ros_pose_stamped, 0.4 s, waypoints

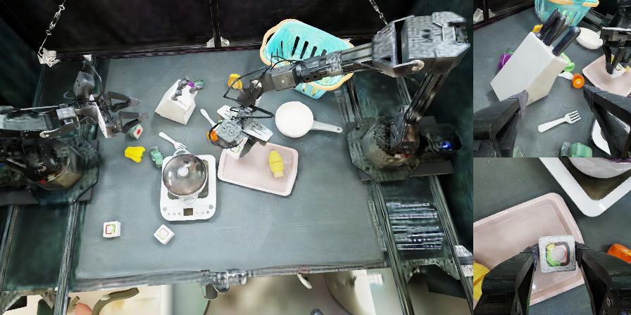R 9 -33 68, -39 31 -86, 63 78 -1, 38. L 116 216 144, 36 -87 -34, -83 -47 31, 62. Camera -300 -20 808, 36 -2 -93, -7 -100 -1
right_pose: {position: {x: 0.0088, y: -0.0328, z: 0.0675}, orientation: {x: -0.322, y: -0.910, z: -0.084, w: 0.246}}
right_gripper: {position: 0.0376}
left_pose: {position: {x: 0.1155, y: 0.2155, z: 0.1440}, orientation: {x: 0.748, y: -0.333, z: 0.419, w: 0.393}}
left_gripper: {position: 0.0624}

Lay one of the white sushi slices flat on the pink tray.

right_pose: {position: {x: -0.0257, y: -0.0369, z: 0.0147}, orientation: {x: -0.268, y: -0.926, z: -0.057, w: 0.259}}
right_gripper: {position: 0.0238}
left_pose: {position: {x: 0.1156, y: 0.2154, z: 0.1442}, orientation: {x: 0.747, y: -0.334, z: 0.419, w: 0.393}}
